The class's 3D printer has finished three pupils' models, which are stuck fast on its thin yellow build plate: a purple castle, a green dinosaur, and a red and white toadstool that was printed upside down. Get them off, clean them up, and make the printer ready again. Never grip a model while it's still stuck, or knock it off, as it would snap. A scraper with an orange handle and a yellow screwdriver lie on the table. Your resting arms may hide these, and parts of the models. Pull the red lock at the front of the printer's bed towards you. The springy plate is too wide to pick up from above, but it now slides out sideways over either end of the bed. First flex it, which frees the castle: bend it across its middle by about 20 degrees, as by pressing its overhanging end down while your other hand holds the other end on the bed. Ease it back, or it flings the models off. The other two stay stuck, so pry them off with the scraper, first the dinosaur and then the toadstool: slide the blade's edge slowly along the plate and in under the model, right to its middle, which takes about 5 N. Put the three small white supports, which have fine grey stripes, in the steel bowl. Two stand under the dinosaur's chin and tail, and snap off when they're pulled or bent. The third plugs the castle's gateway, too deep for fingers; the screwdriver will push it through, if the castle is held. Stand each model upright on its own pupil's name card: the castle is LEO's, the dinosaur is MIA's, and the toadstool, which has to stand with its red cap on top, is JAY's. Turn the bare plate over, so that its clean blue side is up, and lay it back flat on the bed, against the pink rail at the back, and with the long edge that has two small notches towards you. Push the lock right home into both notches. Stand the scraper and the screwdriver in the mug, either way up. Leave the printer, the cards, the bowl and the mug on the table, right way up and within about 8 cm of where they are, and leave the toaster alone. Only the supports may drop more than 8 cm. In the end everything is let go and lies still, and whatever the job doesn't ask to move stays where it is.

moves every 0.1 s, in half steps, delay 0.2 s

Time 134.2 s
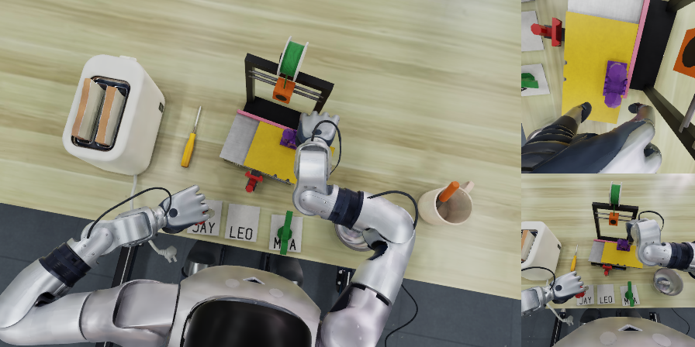C580 R528665297493600499520502598043e556636251 L469679259499600499594501533036e417630221

R504486509506502501500
R504488509506504501500
R504488509506504501500
R504488509506504501500
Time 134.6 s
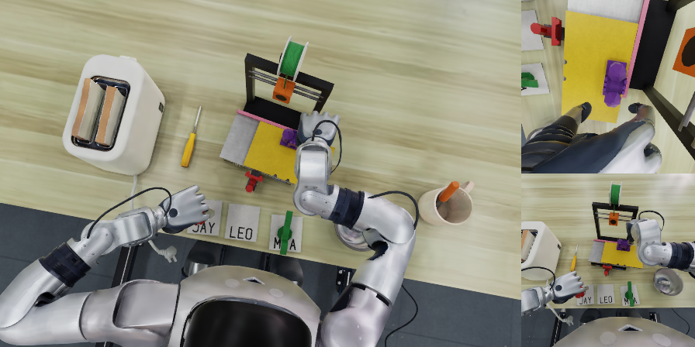C580 R528665297493600499519502598043e556636251 L469679259499600499594501533036e417630221

R504488509506504501500
R504488509506502501500
R503490508
R503490508
R503490506
